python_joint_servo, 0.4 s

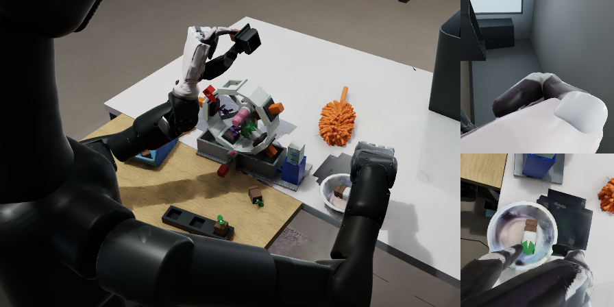R joints -48 -35 17 19 -43 0 41, 579 -276 110, 20 36 -91, 95 15 26, 37, tips -14 86 168, -12 136 175, -20 99 121, -39 101 117, -57 106 111. L joints -50 8 -27 9 60 4 50, 481 -18 411, 62 -71 34, -30 18 93, 18, tips 8 102 163, 7 144 175, 24 114 117, 31 107 108, 55 106 110. Camera -214 -485 834, 62 44 -65, 57 -82 -2
right.servo_j([-0.838, -0.611, 0.290, 0.324, -0.750, 0.003, 0.717])
right.gripper.move(0.037)
right.move_thumb(-0.014, 0.086, 0.168)
right.move_index(-0.012, 0.136, 0.175)
right.move_middle(-0.020, 0.099, 0.121)
right.move_ring(-0.039, 0.101, 0.117)
right.move_little(-0.057, 0.106, 0.111)
left.servo_j([-0.870, 0.143, -0.480, 0.155, 1.047, 0.064, 0.868])
left.gripper.move(0.018)
left.move_thumb(0.008, 0.102, 0.163)
left.move_index(0.007, 0.144, 0.175)
left.move_middle(0.024, 0.114, 0.117)
left.move_ring(0.031, 0.107, 0.108)
left.move_little(0.055, 0.106, 0.110)

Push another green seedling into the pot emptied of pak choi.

right.servo_j([-0.683, -0.649, 0.527, -0.188, -1.144, 0.009, 0.714])
right.gripper.move(0.042)
right.move_index(-0.012, 0.135, 0.175)
left.gripper.move(0.000)
